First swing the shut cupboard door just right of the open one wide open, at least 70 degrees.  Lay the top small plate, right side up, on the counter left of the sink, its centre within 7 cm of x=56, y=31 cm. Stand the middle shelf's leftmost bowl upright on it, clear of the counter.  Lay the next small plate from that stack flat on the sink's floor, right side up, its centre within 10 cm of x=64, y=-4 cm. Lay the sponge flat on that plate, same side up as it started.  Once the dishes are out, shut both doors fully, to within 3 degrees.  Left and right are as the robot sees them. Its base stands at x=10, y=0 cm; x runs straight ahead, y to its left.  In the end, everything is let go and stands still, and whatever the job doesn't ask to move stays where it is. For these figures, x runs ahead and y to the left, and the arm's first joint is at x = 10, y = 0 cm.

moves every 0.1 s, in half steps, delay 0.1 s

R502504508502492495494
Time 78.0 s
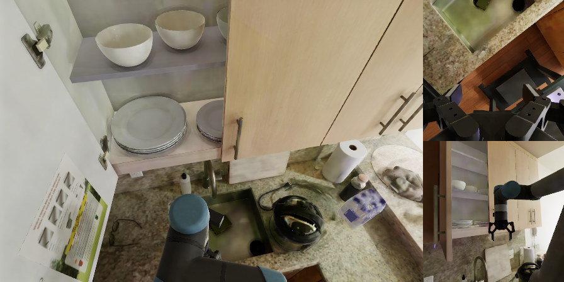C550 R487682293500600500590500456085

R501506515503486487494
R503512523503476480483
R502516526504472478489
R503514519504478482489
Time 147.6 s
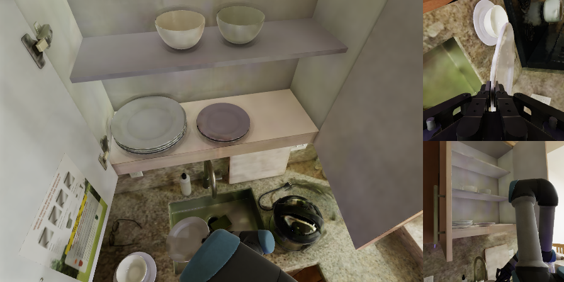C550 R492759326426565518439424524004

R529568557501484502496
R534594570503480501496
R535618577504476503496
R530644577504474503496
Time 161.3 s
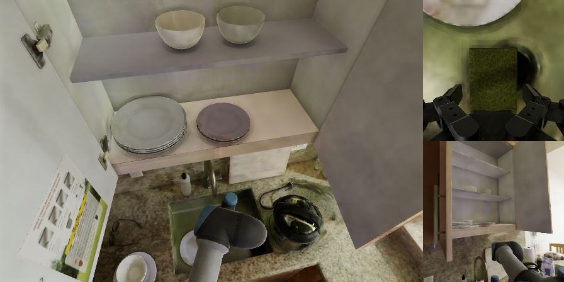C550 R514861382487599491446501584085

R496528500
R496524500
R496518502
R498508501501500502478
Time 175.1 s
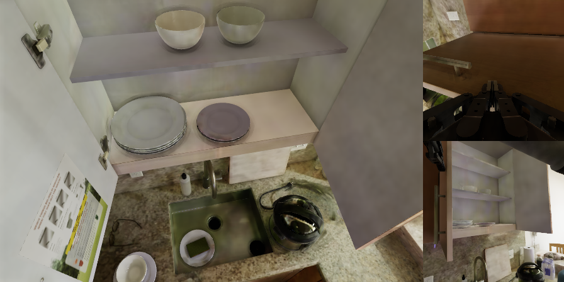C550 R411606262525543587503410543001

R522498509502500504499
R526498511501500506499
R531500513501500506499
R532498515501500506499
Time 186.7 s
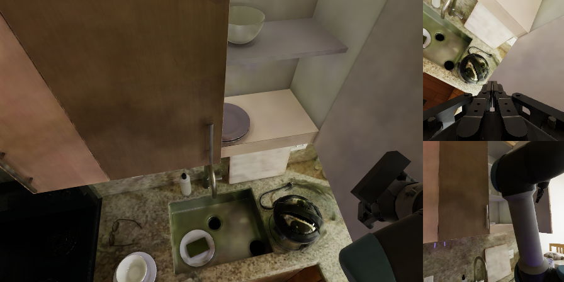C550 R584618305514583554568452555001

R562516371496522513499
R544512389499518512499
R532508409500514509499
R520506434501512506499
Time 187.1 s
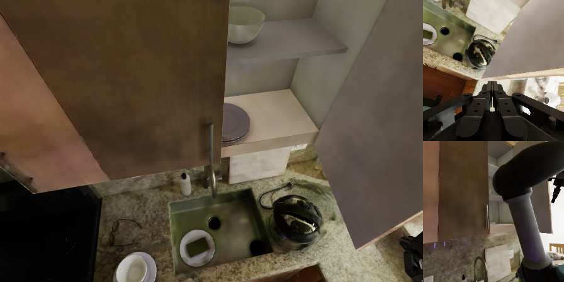C550 R595621282514585551579460547001

R511502461500508504499
R505500484
R502500495
hold
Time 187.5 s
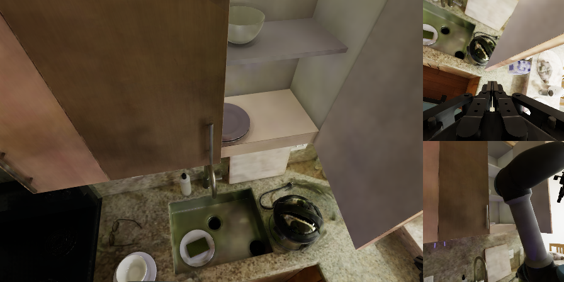C550 R597621275514585550582462543001

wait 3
R507500505501498502499
R528502519504494507499
R559508540508488512499
R588518561512484519499
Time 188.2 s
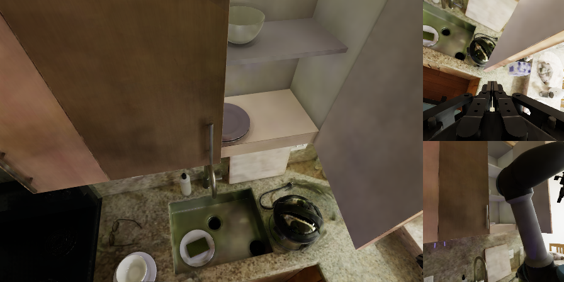C550 R600622277511585552582463544001

R607530580515482524499
R616546598516480528499
R618564610517478529499
R614578617516478528499
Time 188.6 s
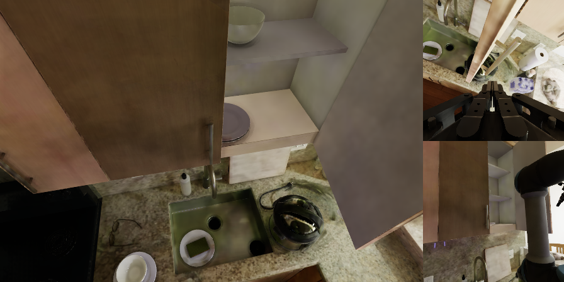C550 R619628292492580560581471550001

R602586614514482527499
R581586605510486524499
R557574585508488520499
R534550557505492513499
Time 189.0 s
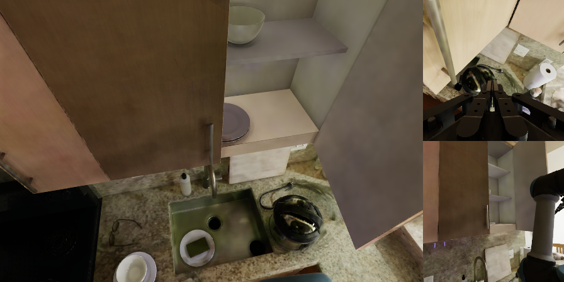C550 R637643311473572564580479557001

R515524528503496505499
R503508510
hold
hold
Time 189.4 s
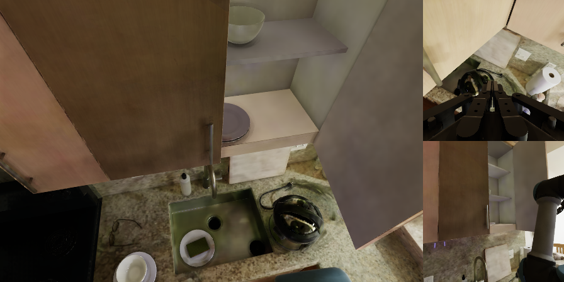C550 R640647316469570565579481558001

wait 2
R471508544504488507499
R404526637511464521499
R338540714516444532499
R377530658512460523499
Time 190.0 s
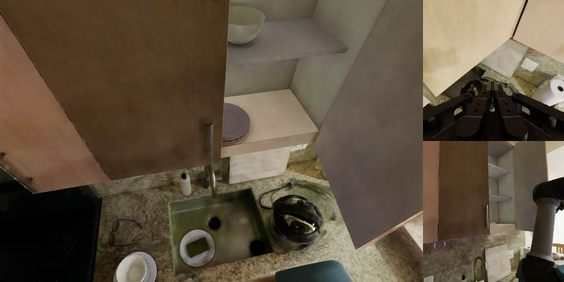C550 R626651336450562561569486571001

R411518602506474517499
R466506538502490508499
R474504529503492505499
hold
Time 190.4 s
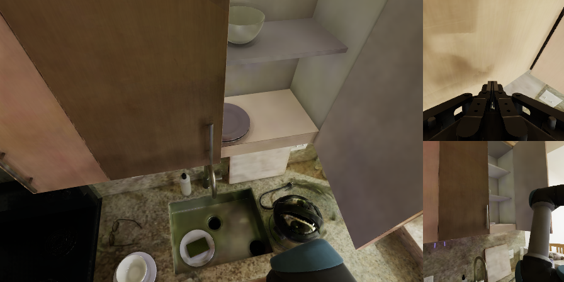C550 R614653349439556556561489578001

hold
hold
hold
R490498498
R481498498
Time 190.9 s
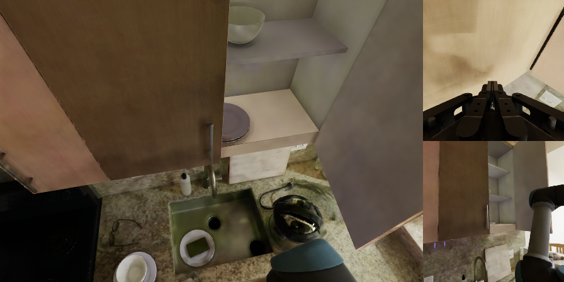C550 R614653349439555556561489578001

R477500498
R479498499
R481498498
R481498498
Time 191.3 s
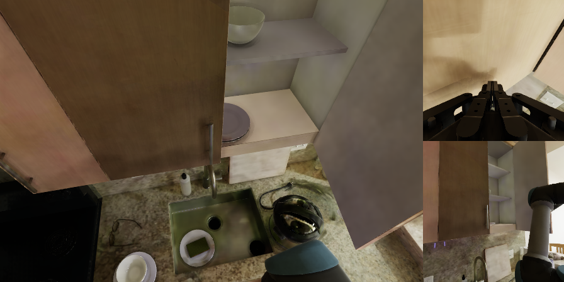C550 R611654349439555556561488578001

R477498498
R474498498
R467498497
R465498498
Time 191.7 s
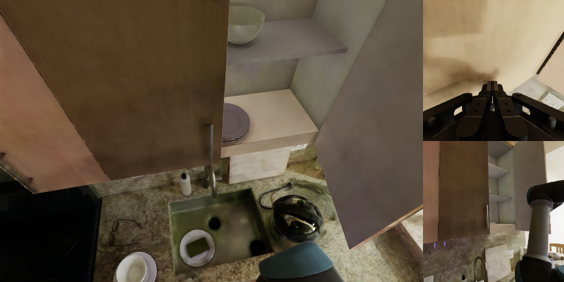C550 R608654348439555556561488578001

R462498500
R463498499
R462498500
R464498500500502500499
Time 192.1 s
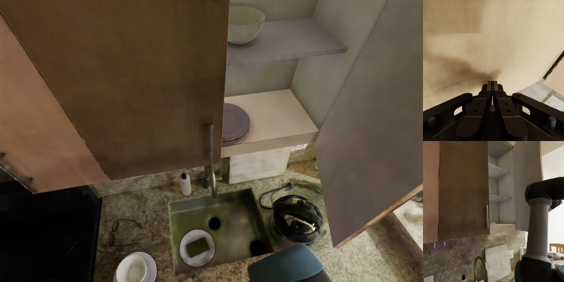C550 R602654348439555556561488578001

R463498503
R463498503
R462498504
R464498505
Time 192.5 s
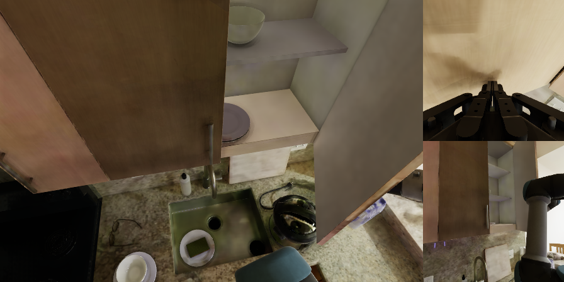C550 R596654348439555557562488577001

R465498507
R463498508501500502499
R462498509
R463498508
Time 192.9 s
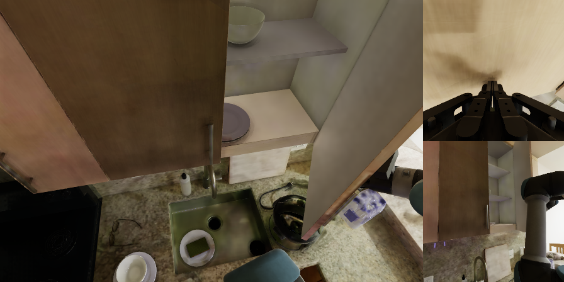C550 R590654349439555557562488577001

R464498509
R465498511
R464498514500502500499
R466498513
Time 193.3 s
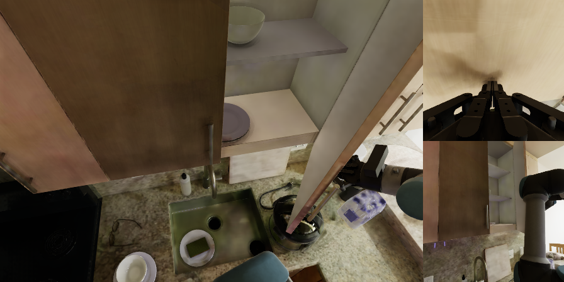C550 R584653351439555557562488577001

R466498513
R467498515
R465498516
R466498517
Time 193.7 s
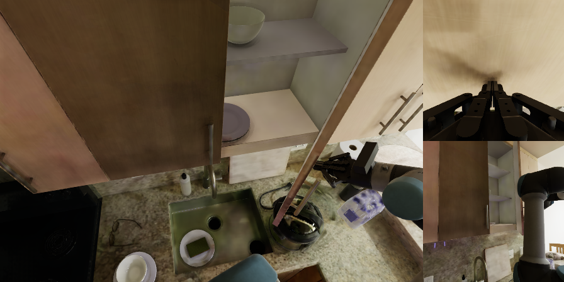C550 R579653353440555558563488577001

R467500519501502502499
R470500520
R470500520
R470498520
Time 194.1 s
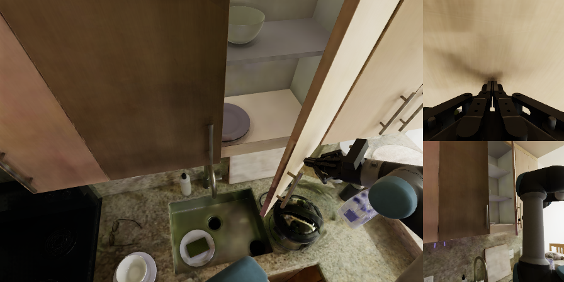C550 R574653357440554559564488576001

R471498522
R472498524
R473498525
R473500525501502502499
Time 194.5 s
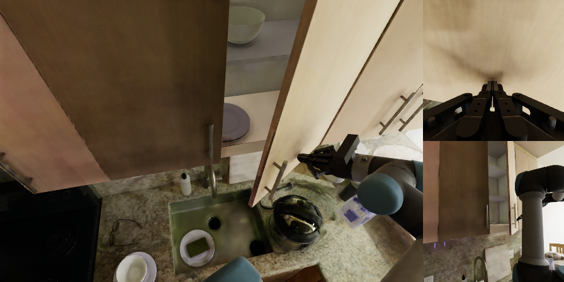C550 R570653361440554559564488576001

R474500524
R475500526
R476498528
R476500528
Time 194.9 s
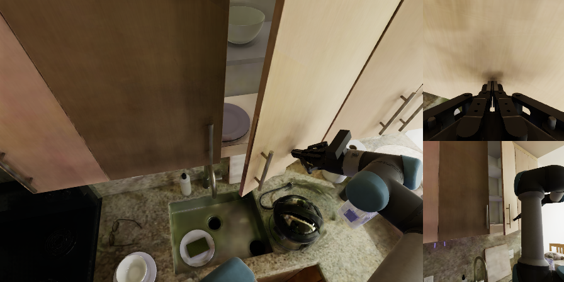C550 R566653365440554560565488575001

R478502527500502500499
R481502528
R482502530
R482500530
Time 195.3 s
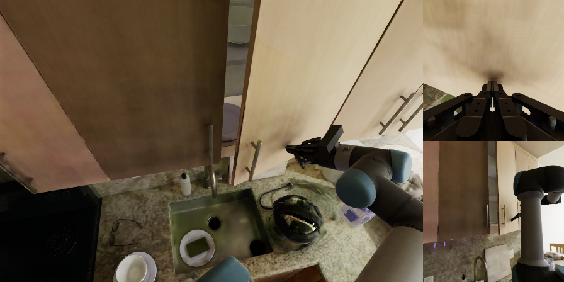C550 R563653370441554560566488575001

R482500532
R482502532501502502499
R483502533
R484502531
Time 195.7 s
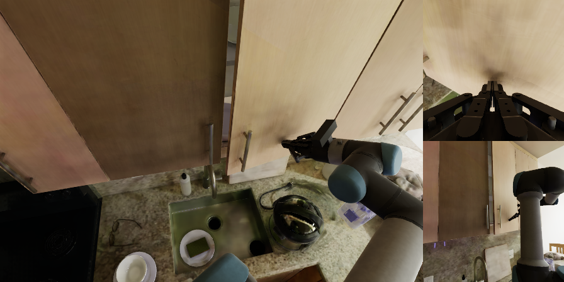C550 R560653375441553561566488574001

R487502527
R491502522
R493500517
R494500514
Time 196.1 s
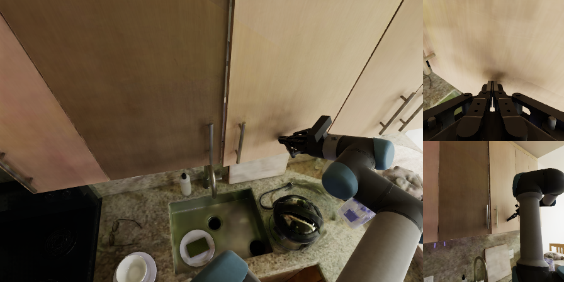C550 R558653379441553561566488574001

R497492499
R501486488
R508464462
R512446444
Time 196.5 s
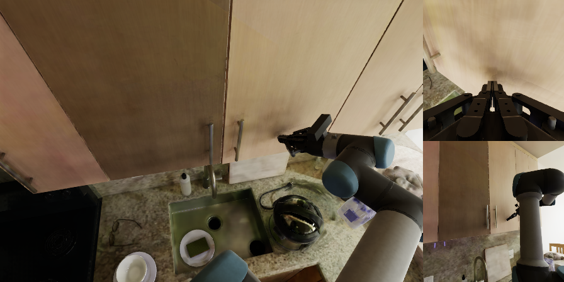C550 R558652379441553561566489574001

R513442442502502499517
R509452452502502499517
R508462462500500500533
R508464462500500500522
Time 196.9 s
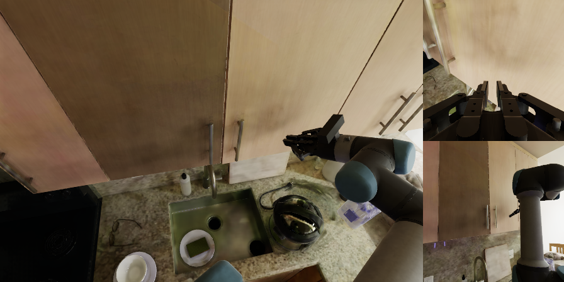C550 R560643369441553562567489574016

R509464461500500500535
R509462461502500499523
R509462461499500498535
R508464462499500498524
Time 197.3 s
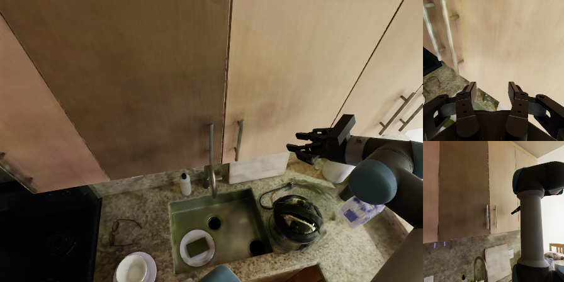C550 R561637363441553561567489574049

R505476475499500498518
R503488487502500499508
hold
hold
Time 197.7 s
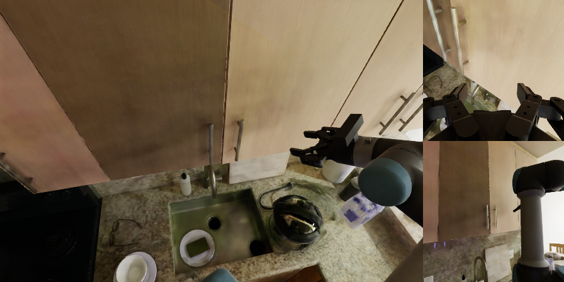C550 R562633359441553561566488574070

hold
hold
hold
hold
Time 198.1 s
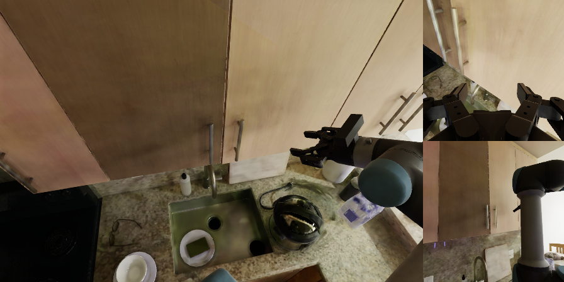C550 R562633359441553561567488574070

hold
hold
hold
hold
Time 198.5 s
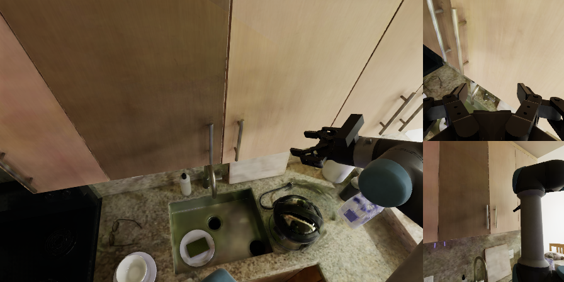C550 R562633359442553562567488574070

hold
hold
hold
hold
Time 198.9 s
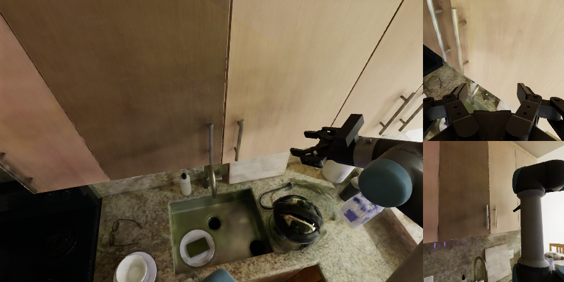C550 R562633359442553562567488574070

done
